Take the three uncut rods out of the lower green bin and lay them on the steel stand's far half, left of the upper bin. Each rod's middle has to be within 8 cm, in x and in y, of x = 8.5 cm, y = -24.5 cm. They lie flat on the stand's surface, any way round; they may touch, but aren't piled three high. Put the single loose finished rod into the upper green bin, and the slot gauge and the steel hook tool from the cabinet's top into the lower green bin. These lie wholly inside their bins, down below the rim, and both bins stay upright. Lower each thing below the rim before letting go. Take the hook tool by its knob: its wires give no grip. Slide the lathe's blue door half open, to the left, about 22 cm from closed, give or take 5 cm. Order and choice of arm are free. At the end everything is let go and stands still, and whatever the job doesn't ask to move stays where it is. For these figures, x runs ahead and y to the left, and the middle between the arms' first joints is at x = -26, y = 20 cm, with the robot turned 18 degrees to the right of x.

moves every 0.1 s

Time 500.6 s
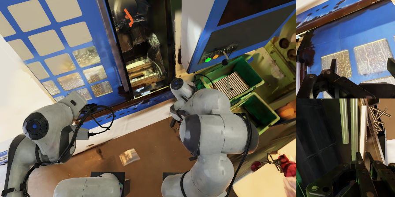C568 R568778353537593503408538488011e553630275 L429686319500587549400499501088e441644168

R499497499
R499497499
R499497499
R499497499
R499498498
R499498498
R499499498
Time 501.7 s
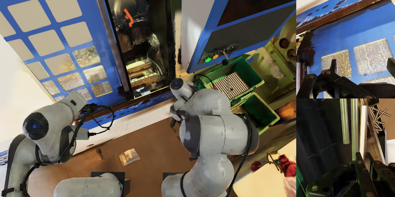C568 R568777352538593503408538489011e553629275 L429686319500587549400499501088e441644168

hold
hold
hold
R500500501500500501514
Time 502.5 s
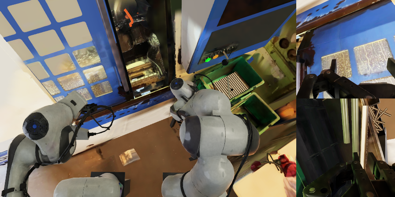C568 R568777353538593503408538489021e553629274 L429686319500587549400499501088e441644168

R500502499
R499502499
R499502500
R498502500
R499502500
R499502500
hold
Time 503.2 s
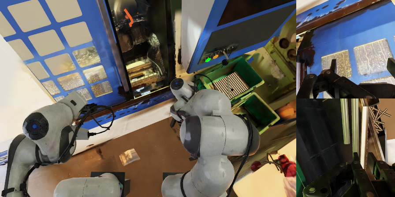C568 R568777352538593503408538489021e553629274 L429686319500587549400499501088e441644168

hold
hold
hold
R498491496501501500500
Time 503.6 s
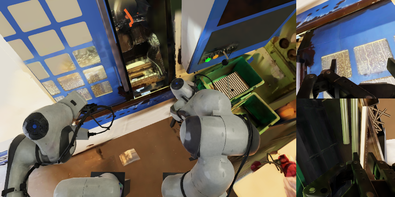C568 R568777352537593503408537489021e553629273 L429686319500587549400499501088e441644168

R497481491501503500500
R503463475504508500500
R510447461507512500500
R522434444509517499500
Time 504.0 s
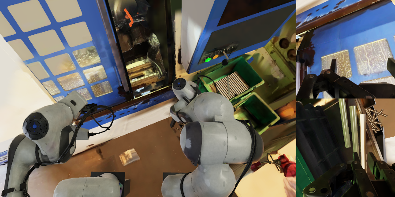C568 R569770348535594503406535497021e552625265 L429686319500587549400499501088e441644168

R530428433510521500500
R538428429510523501500
R543430429509523502500
R547435434507522503529
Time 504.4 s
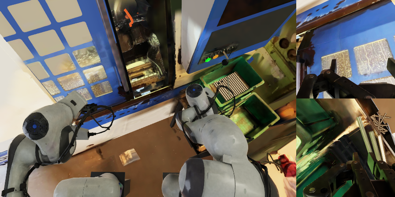C568 R581751330533594503408532522022e548616238 L429686319500587549400499501088e441644168

R548439439506522505529
R552444443504522506529
R555447445504522508515
R559452446504522508500
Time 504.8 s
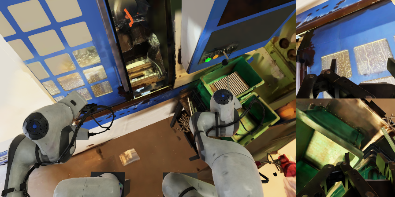C568 R595737315528596500413526542051e544617216 L429686319500587549400499501088e441644168

R560455446504522509500
R562458445504522509500
R563459446504522509500
R565462446503522509500
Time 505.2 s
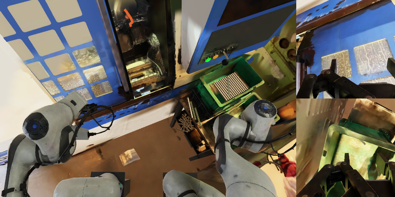C568 R617724297518598500424514564051e541620204 L429686319500587549400499501088e441644168

R565464445503523509500
R565468445502522509500
R564470446502522509500
R561476449501521509500
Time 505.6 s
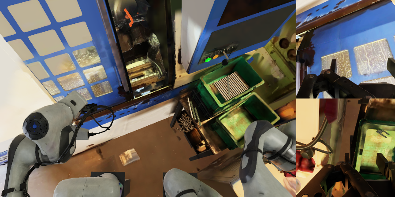C568 R636715279510599502440504580051e541621202 L429686319500587549400499501088e441644168

R559481453499519509500
R552488460498517508500
R547492465497515507500
R538495473496512506500
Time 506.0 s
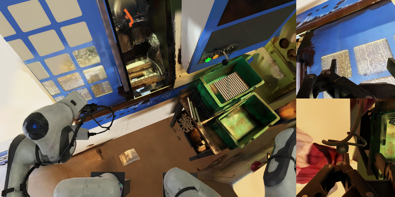C568 R650711267504600504453498588051e545619206 L429686319500587549400499501088e441644168

R531496478496509505500
R521497486496506504500
R513497492496503503500
R508497495497502503500
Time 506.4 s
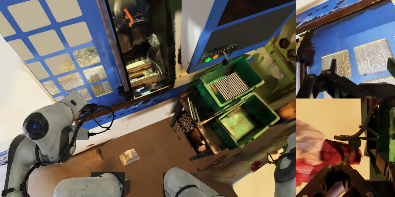C568 R655711264501600503458498591051e549618210 L429686319500587549400499501088e441644168

R505497497497502502500
R505497496497501502500
R505497496497501502500
R505497497498501502500
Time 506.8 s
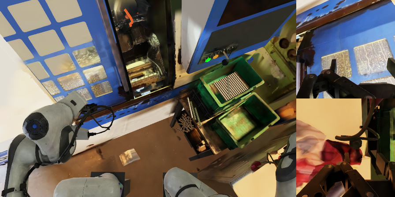C568 R655710263500600502458498591051e549618211 L429686319500587549400499501088e441644168

R504498499
R503500501
R501501502
R499501502
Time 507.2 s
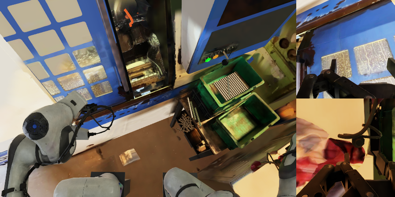C568 R657710262499600500459500591051e551617213 L429686319500587549400499501088e441644168

R498500502
R498499501
R498499500
R498499500
R498499500
R498498500
R498498500
R498499500
R498499500
R498499500
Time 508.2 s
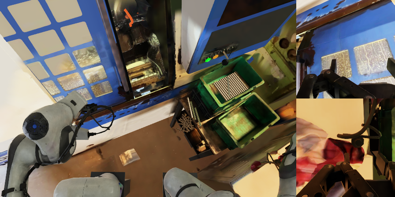C568 R657710263499600500459499591051e551617213 L429686319500587549400499501088e441644168

hold
hold
hold
hold
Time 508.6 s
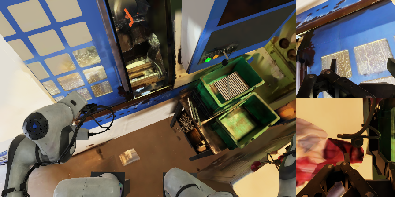C568 R656710263499600501459499591051e551618212 L429686319500587549400499501088e441644168

hold
hold
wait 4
R500507499
R499515498
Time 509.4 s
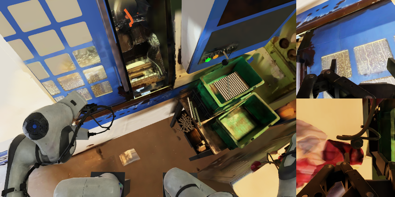C568 R656711263498600501459499591051e550618212 L429686319500587549400499501088e441644168

R498522497499500499500
R499527496
R500525496
R502522495
